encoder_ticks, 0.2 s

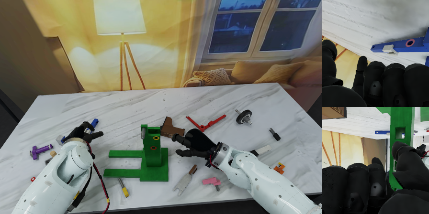R joints -79 -54 53 -82 -62 -30 -31, 446 -67 139, 0 88 -48, -81 -28 -52, 28, tips 13 -125 204, 25 -150 200, -1 -111 118, 8 -116 107, 22 -114 97. L joints 85 -63 -72 -89 31 38 5, 551 273 94, 61 -58 -54, 58 79 -19, 44, tips -24 128 202, -10 173 196, -10 125 107, -2 127 93, 8 125 80. Camera 77 -4 704, 72 -1 -70, -4 -100 -2
1152,1439,2653,1119,1338,1708,1698,28,13,-125,204,25,-150,200,-1,-111,118,8,-116,107,22,-114,97,3012,1334,1230,1040,2397,2478,2101,44,-24,128,202,-10,173,196,-10,125,107,-2,127,93,8,125,80

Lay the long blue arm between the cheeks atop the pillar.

1168,1465,2629,1100,1248,1704,1664,28,13,-125,204,25,-150,200,-1,-111,118,8,-116,107,22,-114,97,2966,1312,1252,1087,2439,2574,2105,43,-24,128,202,-10,173,196,-10,125,107,-2,127,93,8,125,80
